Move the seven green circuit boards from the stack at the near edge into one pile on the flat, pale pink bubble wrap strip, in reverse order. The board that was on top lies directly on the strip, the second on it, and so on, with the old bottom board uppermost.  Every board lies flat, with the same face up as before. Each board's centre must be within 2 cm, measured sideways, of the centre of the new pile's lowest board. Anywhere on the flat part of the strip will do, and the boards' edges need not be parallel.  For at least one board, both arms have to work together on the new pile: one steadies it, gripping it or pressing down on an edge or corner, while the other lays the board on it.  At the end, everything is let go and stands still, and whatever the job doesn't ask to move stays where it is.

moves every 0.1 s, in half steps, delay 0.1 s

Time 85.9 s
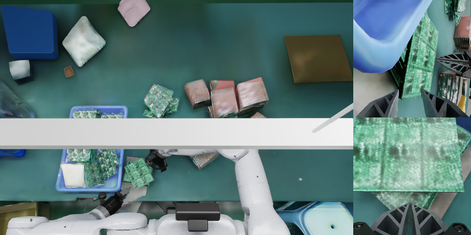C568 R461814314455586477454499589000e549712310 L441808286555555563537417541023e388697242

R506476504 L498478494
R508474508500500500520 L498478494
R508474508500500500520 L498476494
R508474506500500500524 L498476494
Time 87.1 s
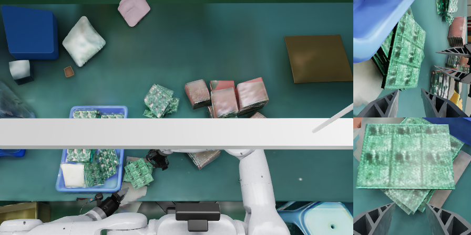C568 R463807315455586477454500589030e552707311 L440800284555555563537417542023e388689240

hold
hold
hold
hold
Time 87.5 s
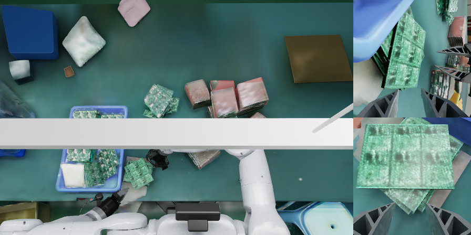C568 R463807315455586477454500589030e552706311 L440800284555555562537417542023e388688240

hold
hold
hold
hold
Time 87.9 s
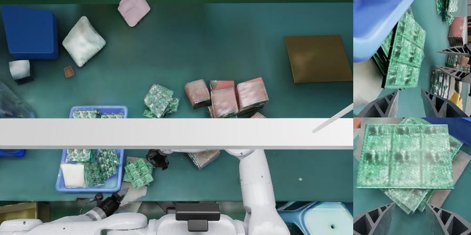C568 R463807315455586477454500589030e552706311 L440800284555555562537417542023e388688240

done
